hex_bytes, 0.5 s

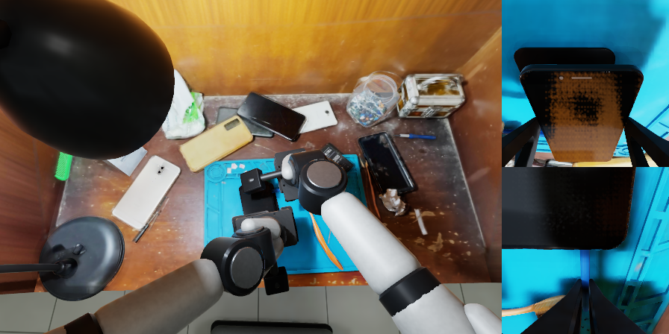R 82 617 192, 0 100 0, -19 0 98, 6. L 16 594 104, -6 94 33, -98 1 -19, 69. Camera 635, -1 93 37, 100 1 0

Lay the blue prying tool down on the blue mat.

6E980780B7F27DE803FD7828A6F85480080080072E
